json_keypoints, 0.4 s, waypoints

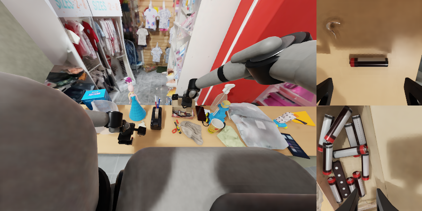R 540 -149 90, 20 -2 -98, 94 -27 20, 18. L 303 235 54, 0 0 -100, -100 1 0, 75. Base. Camera 61 60 592, 70 0 -72, 0 -100 0
{"right": {"points": [516.7, -146.0, 207.7, 522.4, -143.6, 86.3, 558.5, -154.1, 93.9]}, "left": {"points": [302.6, 234.8, 174.3, 255.4, 235.6, 54.2, 350.3, 235.0, 54.3]}, "base": [0.0, 0.0, 0.000]}

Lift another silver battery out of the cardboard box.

{"right": {"points": [516.7, -143.1, 194.9, 521.3, -139.6, 73.5, 558.7, -149.9, 81.0]}, "left": {"points": [302.8, 234.8, 174.3, 255.1, 235.6, 54.2, 350.9, 235.0, 54.4]}}
